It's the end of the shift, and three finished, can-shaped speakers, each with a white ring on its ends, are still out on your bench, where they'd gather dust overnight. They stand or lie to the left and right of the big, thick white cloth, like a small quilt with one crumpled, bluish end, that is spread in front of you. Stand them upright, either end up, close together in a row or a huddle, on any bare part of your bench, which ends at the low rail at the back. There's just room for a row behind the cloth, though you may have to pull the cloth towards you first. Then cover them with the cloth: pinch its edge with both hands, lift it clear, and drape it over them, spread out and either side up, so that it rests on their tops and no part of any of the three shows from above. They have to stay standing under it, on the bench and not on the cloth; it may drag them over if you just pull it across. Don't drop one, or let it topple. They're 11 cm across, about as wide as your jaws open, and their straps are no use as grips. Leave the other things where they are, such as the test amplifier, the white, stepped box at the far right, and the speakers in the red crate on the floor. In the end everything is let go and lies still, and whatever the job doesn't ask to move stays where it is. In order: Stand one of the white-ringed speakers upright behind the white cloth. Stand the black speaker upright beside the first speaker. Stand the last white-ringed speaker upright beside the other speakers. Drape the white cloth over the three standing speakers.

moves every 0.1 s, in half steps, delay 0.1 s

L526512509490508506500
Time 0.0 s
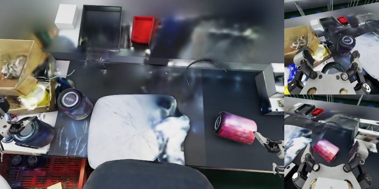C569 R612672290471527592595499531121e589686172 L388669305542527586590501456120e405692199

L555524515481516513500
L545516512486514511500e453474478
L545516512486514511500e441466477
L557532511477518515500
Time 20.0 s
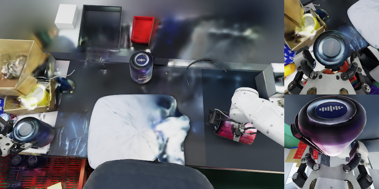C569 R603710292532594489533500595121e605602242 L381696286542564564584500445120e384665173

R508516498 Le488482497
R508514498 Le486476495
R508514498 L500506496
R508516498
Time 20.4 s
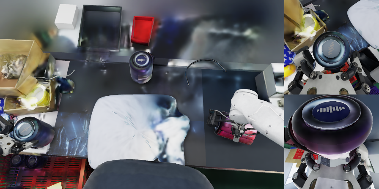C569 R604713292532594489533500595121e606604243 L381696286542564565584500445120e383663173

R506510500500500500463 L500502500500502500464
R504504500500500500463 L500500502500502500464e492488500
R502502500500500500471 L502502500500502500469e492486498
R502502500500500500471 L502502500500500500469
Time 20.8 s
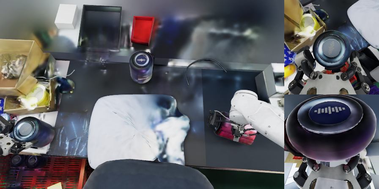C569 R605714292532594489532500595114e606604243 L381696286542564564583500445117e382662173

R502502500500500500471 L500502500498500500469
hold
hold
hold
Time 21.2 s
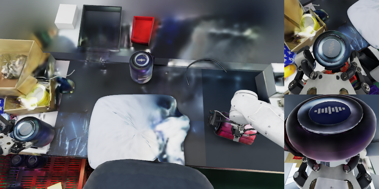C569 R605714292532594489532500595114e606604242 L381696287542564564583500445117e381661172

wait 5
R502480500504502506490 L500464498
R502458500509504512490 L500428498
R498434508515506521490 L523404519504504502490
R496422510521508529490 L544406532504506504490
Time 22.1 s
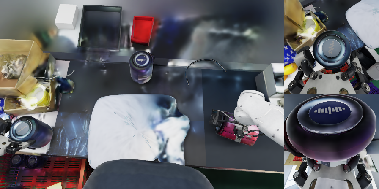C569 R604709291526596491534500594114e609603237 L382688286543565563583498445117e379656172

R489440521521510527490 L560440539504508502490
R477460531517508523490 L562472541504508502490
R473468531515506521490 L568486541502508500490
R487476525511504514490 L547486528504506500490
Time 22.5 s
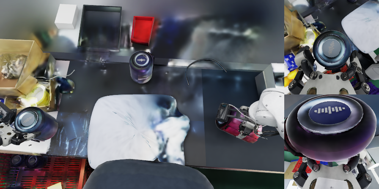C569 R601700294507600501539496592114e615603225 L393680293544566561581499442117e373651177

R476484533511504514490 L547486528504506500490
R458490548513504517490 L556488537502506500490
R451492556513506519490 L570486543504508500490
R470496537509504512490 L547488528504506500490
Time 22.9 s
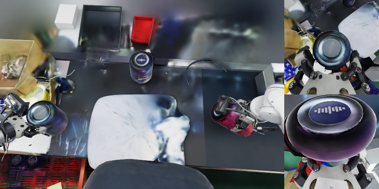C569 R594697302495599509543494590114e616604225 L403679299546566560579499439117e369649184

R470496537511504512490 L547488528504506498490
R458494548513506517490 L556488539504506498490
R451492556513506521490 L566488543504508500490
R468494540509504514490 L545488530502506500490
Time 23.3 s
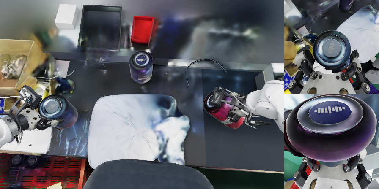C569 R586696310484597517546492588114e615605229 L413679306549565558577499436117e365646192

R468496538509504512490 L544488532502506500490
R456494548513504517490 L550488546504506500490
R449492557515504521490 L558488549504508500490
R470494537509504514490 L540490532
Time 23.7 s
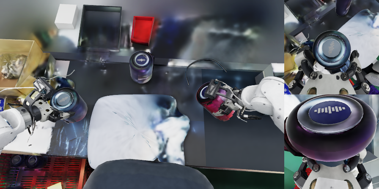C569 R577696318473593524550492586114e613606233 L423679313551565556574500433117e362638204

R468494538509504514490 L536492536502504500490
R456494550513506517490 L544490550502506498490
R449492557513506521490 L551490558502508500490
R468494536509504514490 L532492539
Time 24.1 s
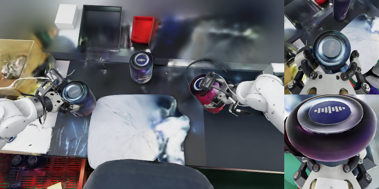C569 R569695327463587532553492584114e612608237 L432679321554565554572499430117e361625218

R468494538509504514490 L530496541502504502490
R454492550513506517490 L541494554502506500490
R447490557515506521490e491526526 L547492562504506502490
R466494536509504514490e495522516 L530492543
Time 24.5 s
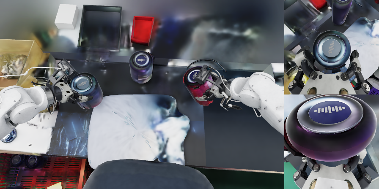C569 R561694335455580539557492582114e610611241 L439679330555565552569499428117e366612233

R468496538509504514490 L530492545502504500490
R456492550513504519490 L537490560502506498490
R449490557515506521490 L545486570504508498490
R468494538509504514490 L530488549504504498490
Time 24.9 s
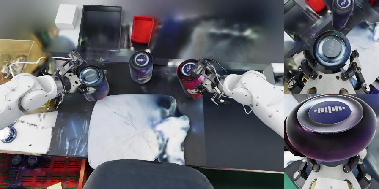C569 R552693344447571546560493580114e608615246 L446680339557566550567499425117e373606245

R466494538509504514490 L530490549504504498490
R456490550513506519490 L537488560504506498490
R447488555513506521490 L545486570504506498490
R466494538509504514490 L532486551
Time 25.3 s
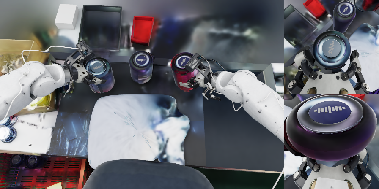C569 R544693352441561553563495577114e604619251 L452680350558566548564500423117e381605255

R468500534509504514490 L532488549504504498490
R462504542513506519490 L539490560504506498490
R454506544513506521490 L545488566504506498490
R467506530509504514490 L532488551
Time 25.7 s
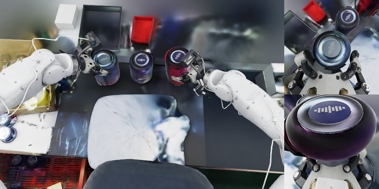C569 R536694359436550559566497575114e600624256 L458681359560566546561500420117e390606264

R479516517507504512490e475510521 L524504531
R485522513509504512490e475508519 L519514521
R488530509506502506490 L521516515
R490522508504502506490 L519508515504502496490
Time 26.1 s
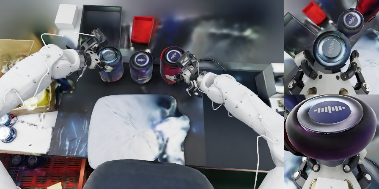C569 R531698362433541562568499574114e595628260 L461685365560566545560500420117e396609269

R490514508504502506490 L517502513
R492508506504502506490 L515498511
R492504506504502506490e479494513 L515496511
R494504508504502504490e477490515 L517494511
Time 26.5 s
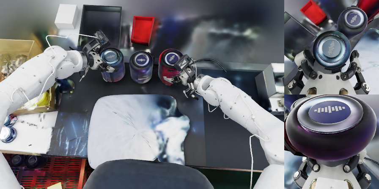C569 R529702363432538563569500573114e593631261 L462689366560566545560500420117e398612271

R494504508504500502490 L515494511e516496509
R496500510504502504490 L515494511e518496509
R498502506 L508494510
R498496506e488494507 L506488510
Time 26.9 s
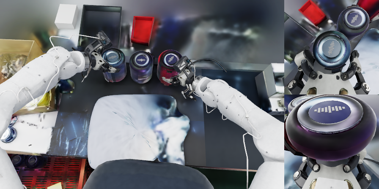C569 R528705363432536564569500573114e590631263 L464691367561566545559500419117e400612273

R498490508e488490507 L508486506
R500490506 L508486506
R500488508 L508486506
R500488508 L508486506
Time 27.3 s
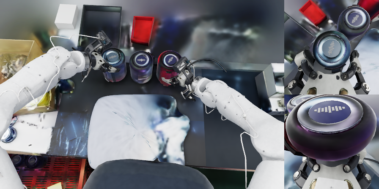C569 R528705363432536564569501572114e588631264 L464691367561565545559500420117e401612273

R502492506 L506488506
R500494502 L504490504
R500496502 L504492504
L502496502
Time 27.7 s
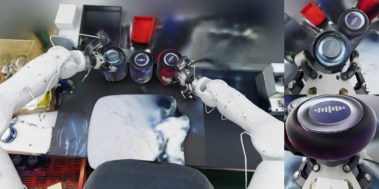C569 R528704364432535565569500572114e588631264 L465690367561564546559500420117e401612273

hold
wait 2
R492512500502500502490 L502510500
R486522501 L504518500500502498490
R484530497 L504524498
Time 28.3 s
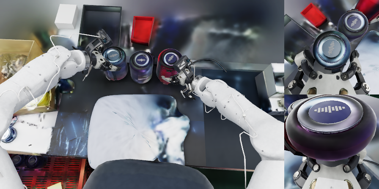C569 R527704364432533565569500572114e587631265 L465690368562564546559500419117e401612273

R488524497 L504522498500500500490
R492514500502500502490e477498511 L504514500
R496514500e475496513 L502514498
R498516498 L500516498
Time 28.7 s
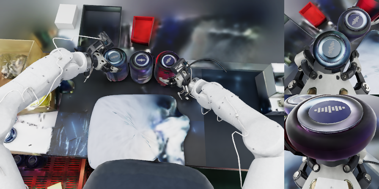C569 R525708364432532566570501572114e584634266 L466693368562563546559501419117e402614274

R500514500 L500516498e512496505
R498516498 L500516498e514494505
R498518496 L496514498
R500512498500500500514e484498507 L494508500500500502514
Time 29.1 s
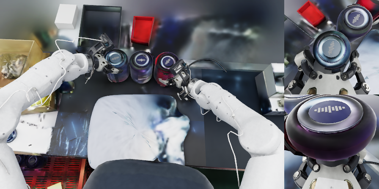C569 R525710364432532566569500572114e582634267 L466695368563563546559500419117e404614275

R500506498500500500507e486494507 L498506498500500500505
R498504498500498498506 L498506498
R502510496 L496510494
R502512494 L496512494
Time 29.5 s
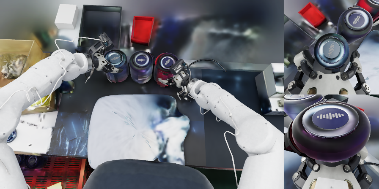C569 R525710365432531566569500572120e580634268 L466694369563562547559501419120e404614275

R502514492 L496512494
R500512494 L496512494
R500508496 L498510494
R500504498 L498508496
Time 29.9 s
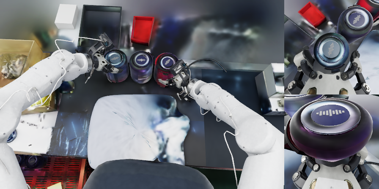C569 R525711365432532566569500572120e580634268 L466695368563562546559501419120e404614275

L498504498
L498504498
hold
hold
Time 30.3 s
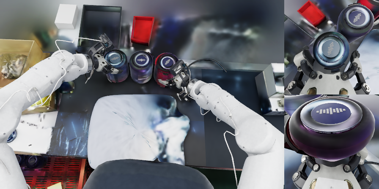C569 R525711364432532566569500572120e580634268 L466695368563563546559501419120e404614274

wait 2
R513486487 L492478492
R527472475 L481456487
R544450464 L473426483
R552438455 L467410480
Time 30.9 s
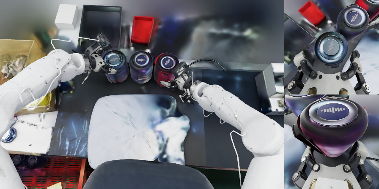C569 R528709360431533565569500573120e584629266 L463691365562564545559500419120e400611272

R548446450498502496500 L470442459500500504500
R537458446494502492500e538428462 L477480443496500506500
R526468451494500494500 L483504439494502506500
R518484453492500490500 L485512445496500508500
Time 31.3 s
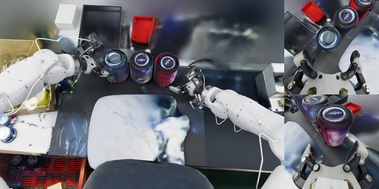C569 R537700349433537564569500572120e593616259 L458683356560566544559500419120e392603264

R511498445485500485500 L489524442494500508500
R505500440485500485500 L491532436492502508500
R502494464492502490500 L492520460496500506500
R502498462490500490460 L494518460496500506460
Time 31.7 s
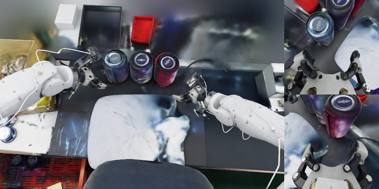C569 R539701338437550560569500572120e596607254 L455688345556572541559501419120e387601259

R506502452487500487460 L492526448494500508460
R505502442485500485466e513464469 L489534438492502508461e473508477
R502498462492500490485e511478477 L492520460496502504480e479510483
R502496464492502490477 L496516462496500504475
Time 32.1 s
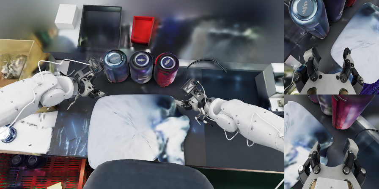C569 R540702328442561554569500572077e597601250 L453694334552576538558501419073e383601256

R506504450487502485480 L492526448494500508482
R503504440485500483488 L489534436492500508490
R500500462490500490500 L494520460496500504500
R502504460490500490490e505486484 L494520460496500504492
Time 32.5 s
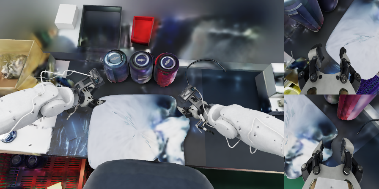C569 R541704319449571549569500572056e597595246 L451700324548580535558500419053e380601253

R505512444487500487490e505484482 L490526450496500508492
R501512438487500487493 L489532440494500508495
R500508458492500490500 L494520460e483510485
R500508466494500492500 L494516468496500502500e485512487
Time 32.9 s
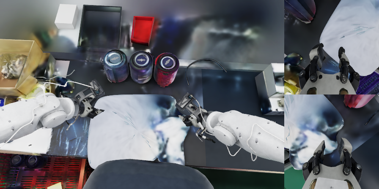C569 R542707308456580542569500572046e596592244 L449706314544584532558501418045e378602251

R502512468494500492500 L494516468496500504500
R503512470494500494500 L497516470
R503508476494500494500 L495512476
R501506480496500496500 L495508482498500502500
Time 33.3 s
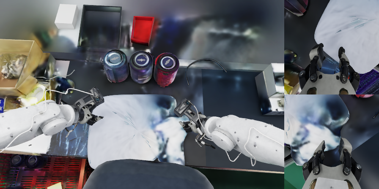C569 R543710302460584538569500572045e595590244 L448709308543585530558500418045e376603249

R499504486498500498500e506502496 L497506488
R501504488498502498500e508504496 L500504492
R499502488498502498500 L498504490
R497504486498500498500 L498504490500500502500
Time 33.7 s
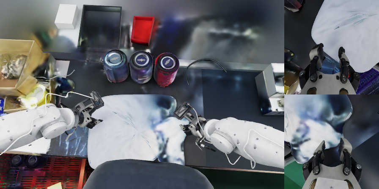C569 R543711298463586536569500572045e595590243 L447711305542586529558500418045e375604248

R498502490498500498500 L498504492
R500502492 L500502494
hold
hold
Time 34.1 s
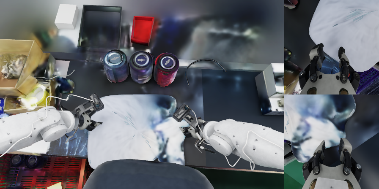C569 R543712296464587534569500572045e595590244 L447712303541587529557500418045e375604247

L498498504
L498498504
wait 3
R498518500 L500518500
R498532500 L498532500
R500536498 L500536496
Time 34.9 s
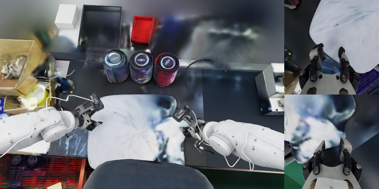C569 R543714296464586535570500572045e595591244 L447714303541586530558501418045e375605248

R500528500 L502528498
R498524500 L502522498
R498520500 L502518498
R500514500 L502514500
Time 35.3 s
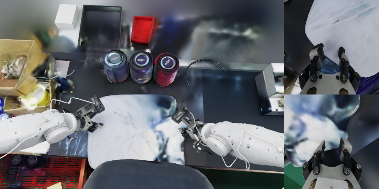C569 R543719296464586535570500572045e595595248 L447719303541586529558500418045e377607251

R500512500 L500514500
R500516500 L498516500
R500518500 L498516500
R502516500 L498516498
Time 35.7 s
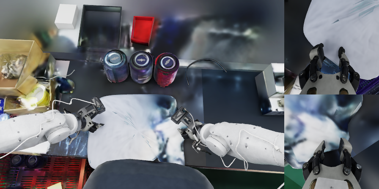C569 R543721296463586535570500572045e595597249 L447721303542586529558500418045e377608253

R502510500500498498460 L498512498498500502460
R502506500500498498460 L498508500498500502460
R502506500498500498468 L494504502500498502468
R502504502498500498488 L496504498500498502487
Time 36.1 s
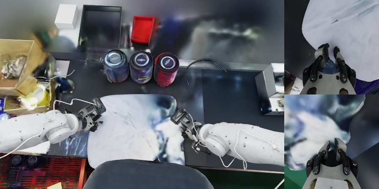C569 R542722296463586535569500572011e594598250 L447722303542586529557500418012e378608253

R500504498498500500492e508506498 L498504496498500502492
R502502498500500500492e508506498 L498504496498500502492
R500502498500500500492 L498504496498500502492
L498504496
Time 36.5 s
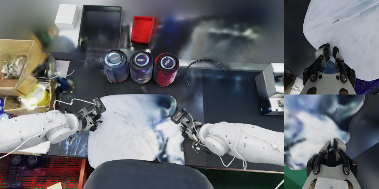C569 R543723297463586535569500572010e595598250 L447722303541586530558501418010e378608254

L498504496
L498504496
L498504496
L498502496
L498502496
L498504498
L498504498
R498494500499500484492 L500496496501500514492
R496486500499500470492 L504488496501500530492
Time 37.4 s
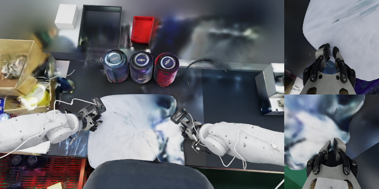C569 R543723297466587535569499572009e594597251 L447722303539587530558502419010e379607254

R490472498498498466492 L508476496502500536492
R486464499500498466492 L514466495504502534491
R480448501504498468492 L522450495507504530491
R476436501507498472492 L526438495511504527491
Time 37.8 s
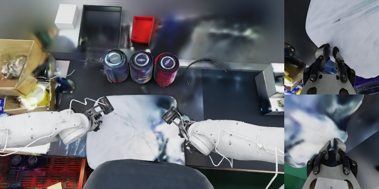C569 R542718296489594533568483572009e583590253 L447718302515594532557518420010e387600260

R472420503513498479492e467452474 L532422496515502519492
R470412503517498485492e482452463 L534414496517502511491
R474402503516498493492 L526402499516504503491e492460466
R482394505514498497492 L520396501516504499491e474462449
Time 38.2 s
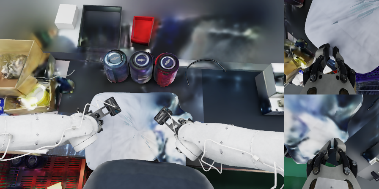C569 R538704294503592539564468570009e576581247 L450703300502592539553532422010e393591259

R492390506514500499492 L514392503514502497491
R494390506512498501492 L510390504510502498491
R494390506508498502492e534470418 L506390506506502498491
R494388508504500502492e534480424 L506390510
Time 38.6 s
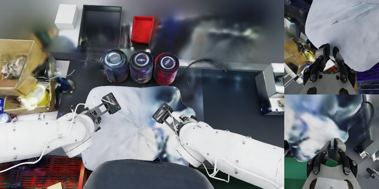C569 R537684293504590544563464569009e579571232 L451683299502590543552536423010e388584248

R492388510 L507388512
R495386514 L507386514504500496491
R495426512 L507428512e485500477
R495468512 L507470512506500498491e492506496
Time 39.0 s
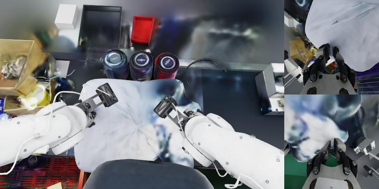C569 R537664294504590544563464569009e584568220 L452664299502590543552535423010e384580238

R498492504 L506494502
R498494502 L506496502
R498494502 L504496504
R498494504 L504496504
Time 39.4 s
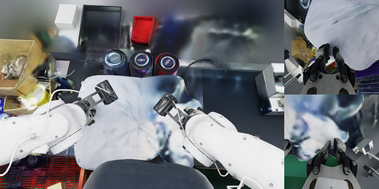C569 R537663294503589545563464568009e584568218 L452662300502590544553536423010e384581238

R498496502 L504496502
R498496502 L502496502
hold
hold
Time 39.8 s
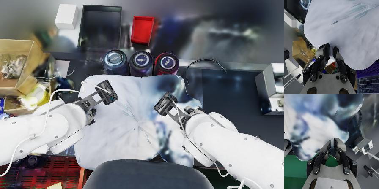C569 R536662294503589545563463568009e584568218 L452662300503590544553536423010e384581238

hold
R501496530 L503496530
R503494560 L505494560
R507496568 L503496568
R507498566 L503498566
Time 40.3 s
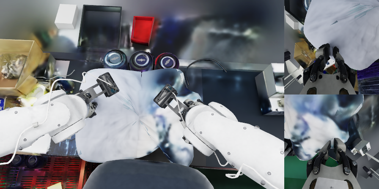C569 R536660302502589546563463568009e583568222 L453661308503589545552536423010e386580241

R509498570 L503496570
R509500566 L503496566
R509500566 L503496566
R507500570e490522551 L505498570
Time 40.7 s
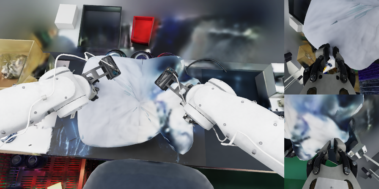C569 R537659315502589546563463568009e580570230 L454659321503590544552536423010e392580247

R507498568e492524550 L503498566
R503500566 L503498566
R505498570 L503496570
R507498566 L505496566
